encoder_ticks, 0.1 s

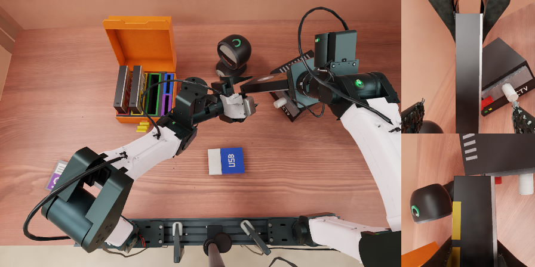R joints 7 84 75 -45 -2 80, 383 -203 227, 57 10 -82, -78 -26 -57, 26. L joints -35 101 52 36 31 43, 356 -95 216, 41 -90 -18, -77 -23 -59, 72. Camera 58 28 787, 31 1 -95, -1 -100 -2
2131,3006,2899,1536,2027,2955,26,1655,3192,2639,2459,2398,2542,72

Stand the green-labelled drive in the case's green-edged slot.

2131,3006,2899,1536,2027,2955,0,1652,3194,2639,2464,2382,2533,72
